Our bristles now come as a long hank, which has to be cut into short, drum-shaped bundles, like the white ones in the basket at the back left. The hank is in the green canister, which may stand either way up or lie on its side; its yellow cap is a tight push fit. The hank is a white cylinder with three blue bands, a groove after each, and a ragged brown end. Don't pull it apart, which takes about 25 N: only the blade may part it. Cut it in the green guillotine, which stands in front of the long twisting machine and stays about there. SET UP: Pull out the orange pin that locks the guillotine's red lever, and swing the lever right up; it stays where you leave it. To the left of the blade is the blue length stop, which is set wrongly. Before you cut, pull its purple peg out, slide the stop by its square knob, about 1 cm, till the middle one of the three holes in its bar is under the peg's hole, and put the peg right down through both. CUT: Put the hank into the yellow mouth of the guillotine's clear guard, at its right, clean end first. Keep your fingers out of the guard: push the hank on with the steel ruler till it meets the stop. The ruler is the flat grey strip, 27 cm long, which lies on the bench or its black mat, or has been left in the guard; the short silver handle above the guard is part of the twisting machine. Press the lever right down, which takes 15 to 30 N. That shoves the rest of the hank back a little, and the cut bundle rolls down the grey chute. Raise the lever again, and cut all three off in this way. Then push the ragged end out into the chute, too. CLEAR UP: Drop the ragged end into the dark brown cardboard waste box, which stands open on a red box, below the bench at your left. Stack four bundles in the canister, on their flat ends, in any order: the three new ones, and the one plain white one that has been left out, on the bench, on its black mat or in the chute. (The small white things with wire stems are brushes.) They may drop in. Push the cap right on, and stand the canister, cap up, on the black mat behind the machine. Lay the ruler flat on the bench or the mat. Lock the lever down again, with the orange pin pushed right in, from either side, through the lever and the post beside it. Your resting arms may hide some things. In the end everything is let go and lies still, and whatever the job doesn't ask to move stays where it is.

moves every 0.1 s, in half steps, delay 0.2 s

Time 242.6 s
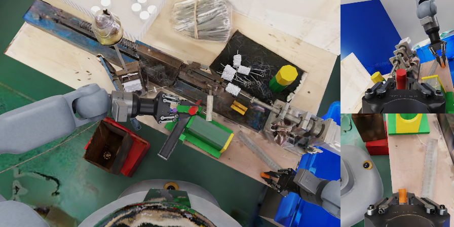C575 R580757258462589525555500584016e634610205 L517703302596527502487552415026e373651258

hold
R498470502 L487510481512504500500
R498440500 L477516465526508501500
R500444500 L481516464520506499500
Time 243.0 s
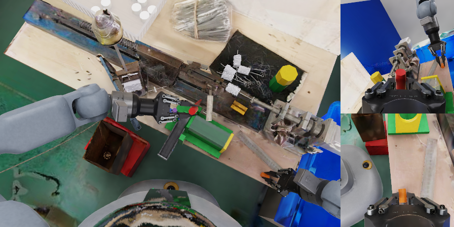C575 R580756258462589525555500583016e634607206 L517704301596528502486555418026e373651257

R486446500494492501490 L485518466516506500500e488506471
R478438505490488503490 L485520466520506501500e490508471
R476428517490486503490 L483522462520506501500
R476430513488486502490 L483522464520508499500
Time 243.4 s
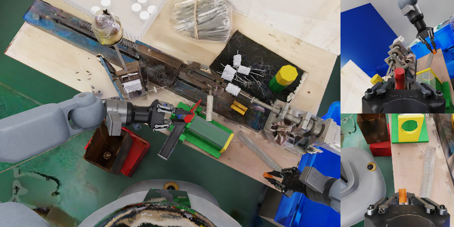C575 R578744258460590520551503586016e632596209 L512708295596528503482568429026e370650252

R476428513490486501490 L485522466520508499500
R476426515490486503490 L486526468520508499500
R476428513490486503490 L486530468522508501500
R476428515490486501490e483456512 L484532470520508501500
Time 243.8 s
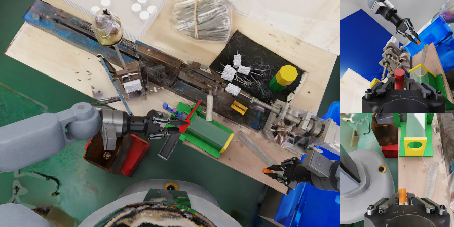C575 R573730259457590508542512590016e629586211 L509712289596527502479579442026e368650248

R476430513490486501490e483460512 L484532472520506501500
R472434514490486503490 L484536474522506501500
R468436514490488503490 L484540474522508501500
R472444516492490503490 L487536478520506501500
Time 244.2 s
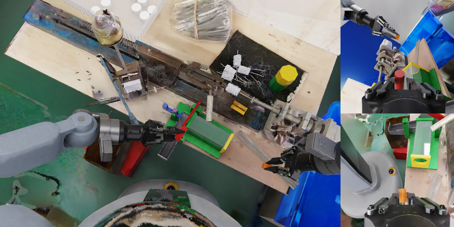C575 R568716262455589497533520592016e627579212 L507717284596527502476588458026e368651245

R462452519494492503490 L487540479522506501500
R455456522494496503490 L489544479524508501500
R458464518 L490540483518506502500
R452474518 L492540487520506499500
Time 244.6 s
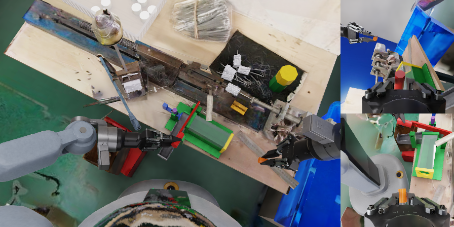C575 R561705266454588490528525593016e626578213 L504725280596527501474594476026e368653243

R440480522499500504490 L492544487524506501500
R444482519 L492544487518504502500
R446494519503504504490 L495530493512504500500
R437500524504508503490 L497524494510504501500
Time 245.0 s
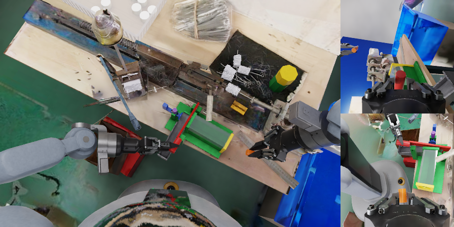C575 R551700270452587489528526593016e627582217 L503732278596527502473596492026e369655243

R432500519503506506490e493498551 L497522496510502501500
R434502521503506504490e484486563 L499522496510502501500
R434508523504508501490 L499522496510502501500
R430510521504508503490 L499522496508502501500
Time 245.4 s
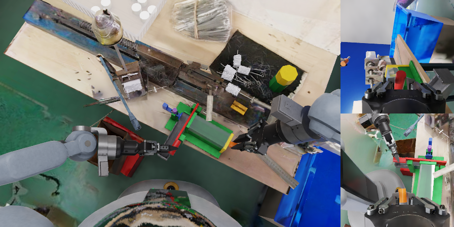C575 R538700277450586496533523592016e627583225 L502736277596527501473596500026e370657243

R430508519503508504490 L498516498
R432508523504508503490e469488575 L500508500
R430508523504508503490e466488575 L500508498
R432508521504508501490 L498506498500500500509
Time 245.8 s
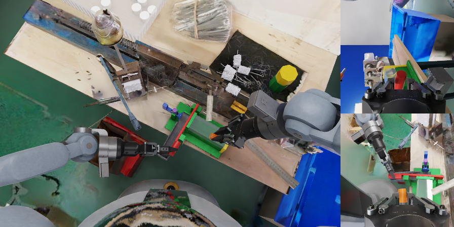C575 R525701283447585504539520590016e623583238 L502737277596527501473596504026e370658243

R430508521504508501490 L498504500498500500509
R430508521504508503490 L500502500498500500507
R430510523504508503490 L502496500498500500512
R432514523504508501490 L502494500498500500511
